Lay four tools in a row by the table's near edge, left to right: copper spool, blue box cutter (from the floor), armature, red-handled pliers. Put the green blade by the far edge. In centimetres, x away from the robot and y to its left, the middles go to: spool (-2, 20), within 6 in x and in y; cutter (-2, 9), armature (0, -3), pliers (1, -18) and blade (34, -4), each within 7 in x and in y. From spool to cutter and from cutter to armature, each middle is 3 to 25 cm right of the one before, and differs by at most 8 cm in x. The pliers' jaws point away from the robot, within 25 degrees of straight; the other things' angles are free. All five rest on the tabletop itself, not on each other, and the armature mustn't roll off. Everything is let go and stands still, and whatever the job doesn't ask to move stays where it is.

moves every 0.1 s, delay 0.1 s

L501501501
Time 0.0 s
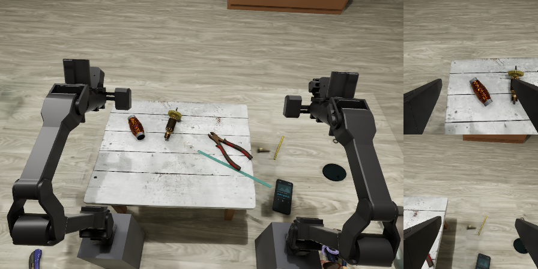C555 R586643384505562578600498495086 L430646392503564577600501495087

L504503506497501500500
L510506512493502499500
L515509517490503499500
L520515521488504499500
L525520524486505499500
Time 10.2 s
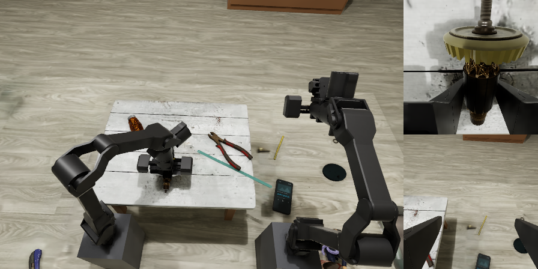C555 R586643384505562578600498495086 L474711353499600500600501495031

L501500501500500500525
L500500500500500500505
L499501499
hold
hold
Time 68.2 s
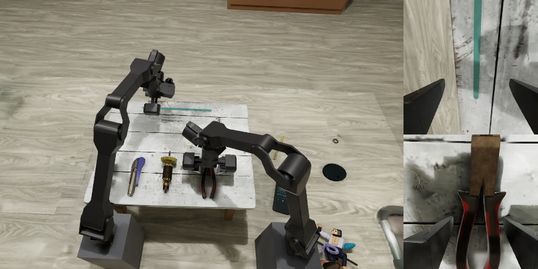C555 R512712356500600499600500495064 L458698433501596529496529405079

hold
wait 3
R500495500
R500489500
R500486500
R500486500
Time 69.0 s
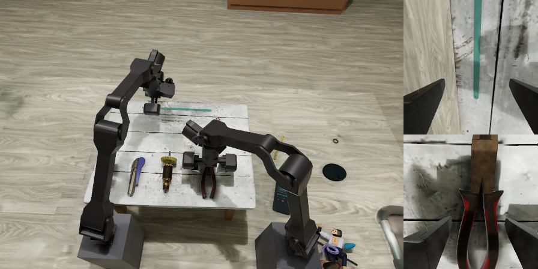C555 R512709356500600499600500495063 L458698433501596529496529405079

R500486500500500500517
R500485500500500500517
R501486500500500500508
R500486500
R500486501
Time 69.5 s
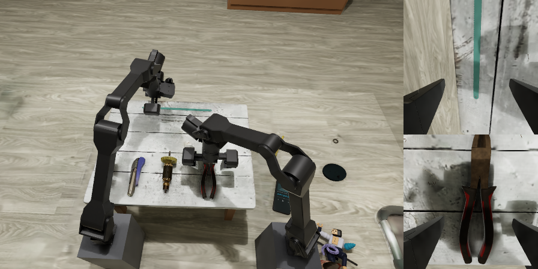C555 R512702356500600500600500495080 L458698433501596529496529405079

R500486500
R500491501
R500497500
hold
hold
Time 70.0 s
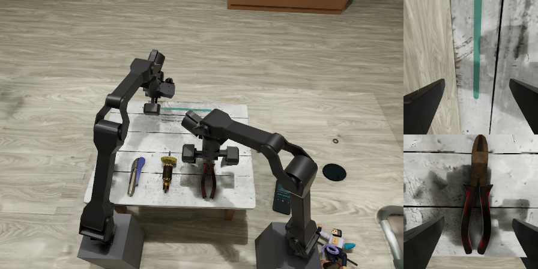C555 R512698356500600500600500495080 L458698433501596529496529405079

hold
hold
hold
hold
hold
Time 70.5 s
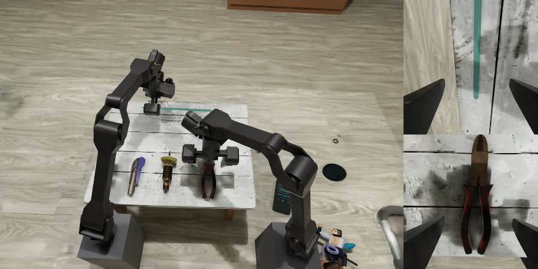C555 R512698356500600500600500495080 L458698433501596529496529405079

hold
hold
hold
hold
hold
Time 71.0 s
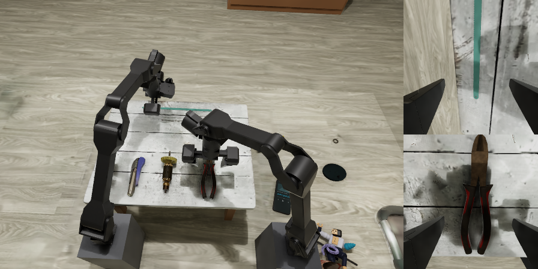C555 R512698356500600500600500495080 L458698433501596529496529405079

done
